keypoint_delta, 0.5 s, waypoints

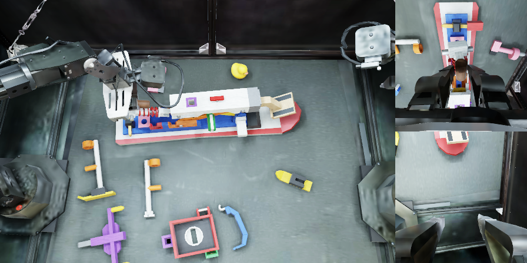R 336 564 323, -9 98 19, 5 -19 98, 39. L -177 706 338, 22 97 4, -6 -3 100, 19. Camera 849, -4 94 35, 100 4 0

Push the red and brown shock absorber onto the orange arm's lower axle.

R502501499498499503497498503 L508519498497503477495501515
